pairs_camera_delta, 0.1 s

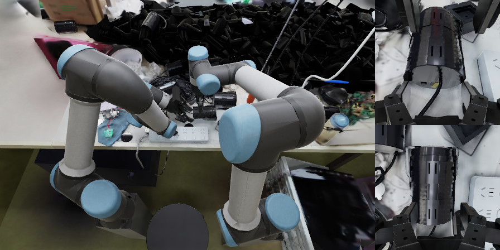R 59 -93 1080, 7 61 79, 5 79 -62, 52. L 15 -52 1143, 76 36 54, 6 79 -61, 62. Camera 987, 2 -50 -87

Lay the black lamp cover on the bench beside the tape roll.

R: position x=+0 y=+0 z=+0 rotation rx=+0.0 ry=+0.0 rz=+0.1 grip=+3 | L: position x=+0 y=+0 z=+0 grip=-10
